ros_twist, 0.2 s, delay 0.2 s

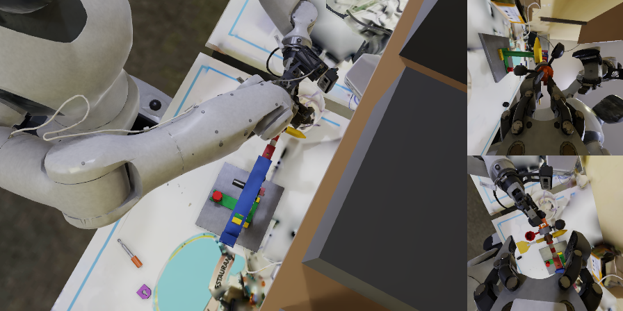R 450 164 305, 11 54 -83, 93 -35 -10, 99. L 440 200 214, 28 -96 5, 7 7 100, 6. Camera 508 -254 1199, -13 26 -96, 90 44 0

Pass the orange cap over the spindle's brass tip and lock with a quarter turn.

right_twist: {linear: {x: 0.000, y: 0.000, z: 0.000}, angular: {x: 0.00, y: 0.00, z: 0.00}}
right_gripper: {position: 0.100}
left_twist: {linear: {x: -0.001, y: -0.004, z: 0.005}, angular: {x: 0.01, y: 0.01, z: -0.01}}
left_gripper: {position: 0.000}
